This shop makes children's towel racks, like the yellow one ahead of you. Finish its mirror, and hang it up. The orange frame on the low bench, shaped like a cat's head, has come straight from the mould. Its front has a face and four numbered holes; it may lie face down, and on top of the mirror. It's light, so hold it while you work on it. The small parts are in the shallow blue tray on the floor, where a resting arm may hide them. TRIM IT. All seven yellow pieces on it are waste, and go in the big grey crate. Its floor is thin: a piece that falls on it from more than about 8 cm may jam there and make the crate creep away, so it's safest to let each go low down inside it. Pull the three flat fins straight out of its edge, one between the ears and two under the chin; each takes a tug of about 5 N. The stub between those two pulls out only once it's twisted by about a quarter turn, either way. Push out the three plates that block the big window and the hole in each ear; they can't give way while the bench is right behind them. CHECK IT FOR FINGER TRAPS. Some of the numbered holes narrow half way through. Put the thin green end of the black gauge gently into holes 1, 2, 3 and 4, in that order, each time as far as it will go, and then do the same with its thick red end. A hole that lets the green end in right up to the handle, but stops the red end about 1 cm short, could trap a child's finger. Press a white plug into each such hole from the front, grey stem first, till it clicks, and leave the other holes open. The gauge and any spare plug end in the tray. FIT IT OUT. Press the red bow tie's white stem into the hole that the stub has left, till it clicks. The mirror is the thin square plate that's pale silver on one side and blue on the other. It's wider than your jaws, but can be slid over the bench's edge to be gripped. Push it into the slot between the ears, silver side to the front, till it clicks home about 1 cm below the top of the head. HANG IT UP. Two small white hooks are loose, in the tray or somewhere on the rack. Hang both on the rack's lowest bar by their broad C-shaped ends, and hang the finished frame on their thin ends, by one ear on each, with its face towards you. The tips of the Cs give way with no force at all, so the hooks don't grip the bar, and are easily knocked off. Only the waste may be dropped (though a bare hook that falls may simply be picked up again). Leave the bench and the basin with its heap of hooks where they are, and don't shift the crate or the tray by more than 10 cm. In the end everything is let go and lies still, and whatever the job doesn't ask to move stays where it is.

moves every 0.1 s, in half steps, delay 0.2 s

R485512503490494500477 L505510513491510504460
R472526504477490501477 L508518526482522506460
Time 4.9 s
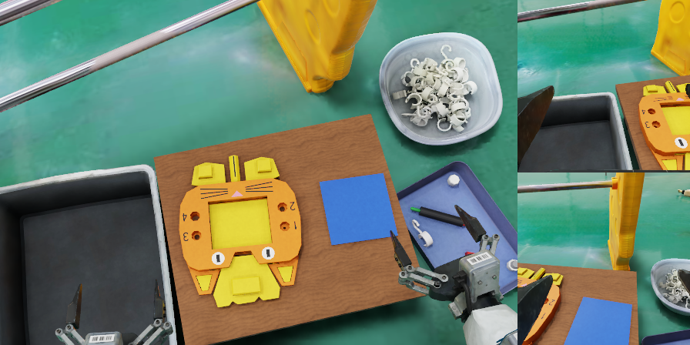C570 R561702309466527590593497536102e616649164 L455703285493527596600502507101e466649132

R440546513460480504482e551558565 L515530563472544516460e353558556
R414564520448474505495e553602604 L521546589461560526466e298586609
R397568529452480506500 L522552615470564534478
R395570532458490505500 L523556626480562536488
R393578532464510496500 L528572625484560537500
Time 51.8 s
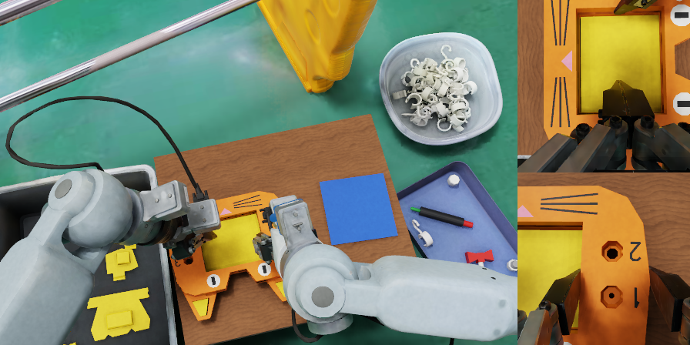C570 R510750315484587546596502529055e612684269 L486741308544589511523500403000e412675220

L525540499
L528544496
L523542497
L517532498
L513524499
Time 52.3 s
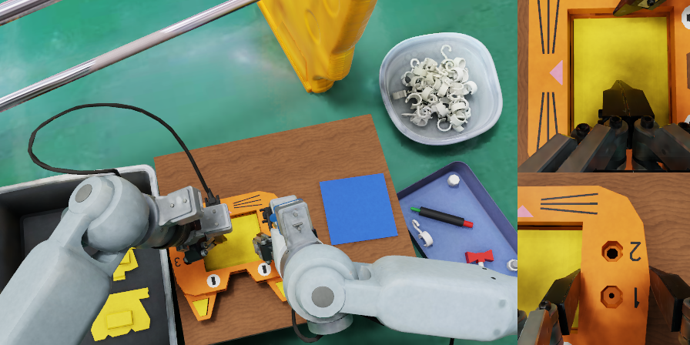C570 R510750315484587546596502529055e612684269 L491750308544589511523501403000e415677221

L508518500
L508516500
L506512499
L506508501
L504504501
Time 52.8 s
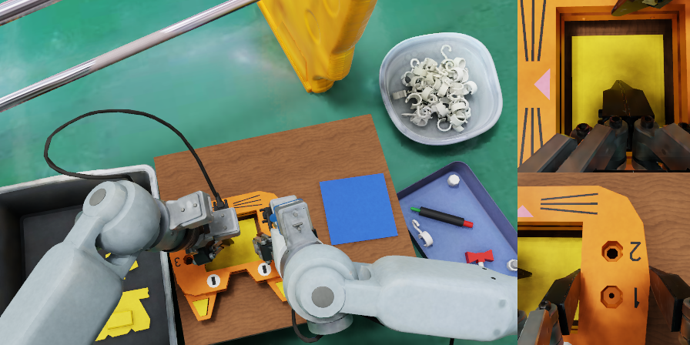C570 R510750315484587546596502529055e612684269 L493754308544589511523500403000e418679221

Le507508495
L498492500e504504493
L495484497
L484464497502502498500
L477450493
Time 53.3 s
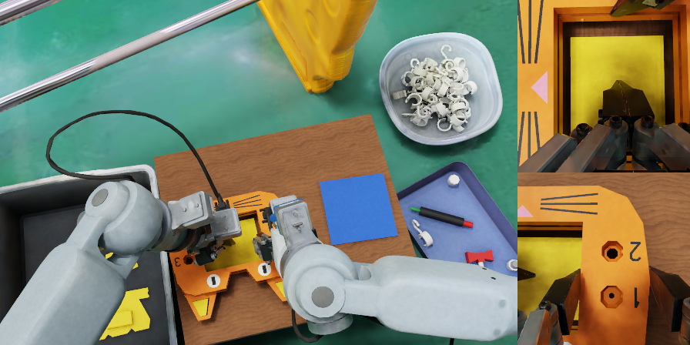C570 R510750315484587546596502529055e612684269 L493753308544589511523500403000e418680220

L483454494512502503500
L495466495519504506500
R496502509 L511484486526508510500
R491502521 L517492487532510513500
R484504546 L525496481532512513500
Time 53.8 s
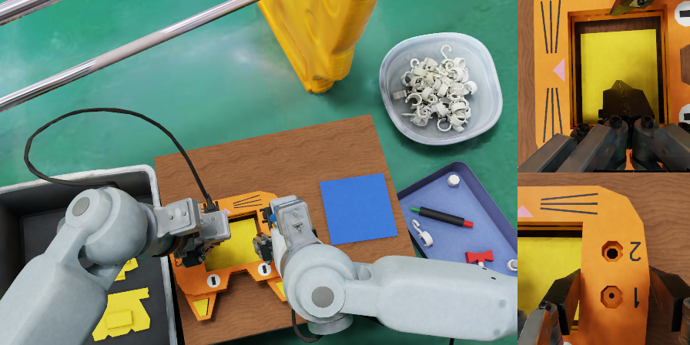C570 R510750315484587546596502529055e611684270 L488745308540589521520514403000e414677214

R477506567 L525496481532512513500e509506443
R486504552 L520498484519508506500e514512456
R481502549 L522498484518506504500
R471506547e467490540 L511496496523506509500
R471502547e470486543 L516500485517506506500
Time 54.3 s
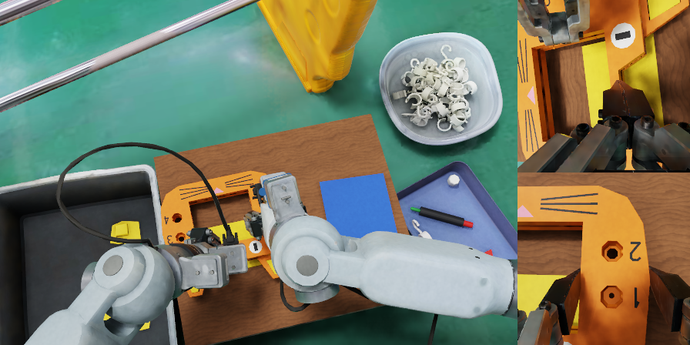C570 R506751326484587546596502529055e606684275 L491744306533586540511539409000e414677203

R476500534 L513500488510504502500e515508470
R471502518 L508500493506504501500e518512475
R469502512 L507498495504502501500
R477502511 L505498497
R483502511e482488525 L504498499504500501500
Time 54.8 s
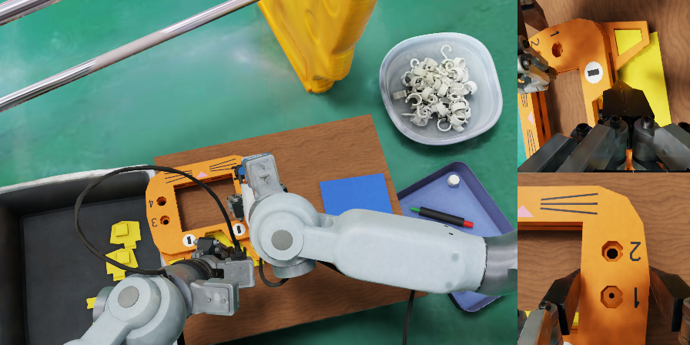C570 R498751333484587547596502529055e599683281 L493745304531583547505548412000e416678197

R488502508e488484528 L504498499e514510483
R490500510 L505500497e518512483
R486500507 L504498499
R485500505
R487500505
